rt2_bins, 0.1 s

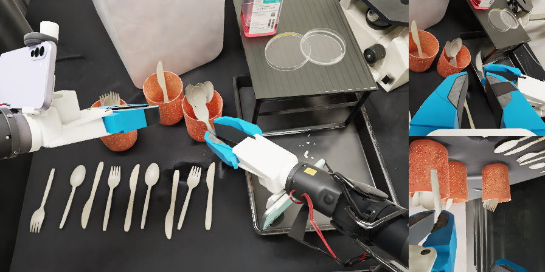R 301 -30 163, 66 62 -43, -63 76 13, 8. L 290 75 267, 46 -66 -59, -44 -75 49, 23. Camera 3 -7 715, 46 -1 -89, -7 -100 -3

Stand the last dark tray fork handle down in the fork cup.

0 127 136 134 136 127 144 253 128 128 128 128 128 128 213
